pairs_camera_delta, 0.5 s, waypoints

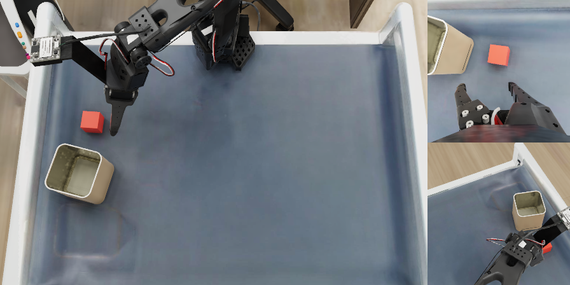R -164 -60 693, -35 45 82, -9 -89 45, 54. Camera 712, -1 -26 -96

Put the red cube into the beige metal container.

position x=-22 y=+0 z=+0 rotation rx=-1.3 ry=+1.3 rz=+5.0 grip=-2
